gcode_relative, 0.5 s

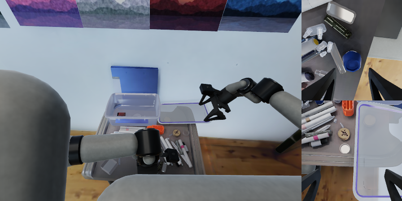R 486 -173 143, 0 55 -83, 100 0 0, 89. L 276 70 47, -1 1 -100, -99 -14 1, 46. Base. Camera 63 60 629, 71 0 -71, 1 -100 1

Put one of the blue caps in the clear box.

T2 G91 G1 X0.9 Y-0.1 Z-20.2 A-0.1 B-0.4 C0.4 S47.1
